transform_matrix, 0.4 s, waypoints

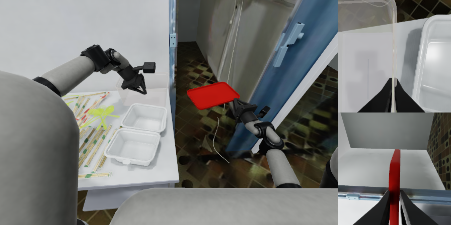R 601 -248 34, 97 23 6, 6 1 -100, 12. L 573 169 111, 5 -46 -89, -100 6 -8, 2. Base. Camera 64 58 510, 70 1 -72, 1 -100 -1
right matrix: 0.231 0.063 0.971 0.601 -0.973 0.007 0.231 -0.248 0.008 -0.998 0.063 0.034; gripper: 0.012
left matrix: -0.086 -0.995 0.046 0.573 -0.885 0.056 -0.462 0.169 0.458 -0.080 -0.886 0.111; gripper: 0.002
base: 0.000 0.000 0.000

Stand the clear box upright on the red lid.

right gripper: 0.000
left matrix: 0.110 -0.984 0.143 0.581 -0.887 -0.162 -0.433 0.134 0.449 -0.079 -0.890 0.131; gripper: 0.000
